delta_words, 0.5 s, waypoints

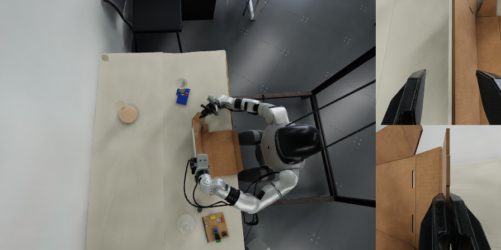R 67 1063 325, -75 -21 -63, -66 24 71, 2. L 41 982 85, -16 73 66, 99 14 9, 44. Camera 1143, 0 97 25, 100 0 0

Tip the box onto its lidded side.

R right 0 close 2 L down 6 near 2 tipnear 1 tipright 1 close 44
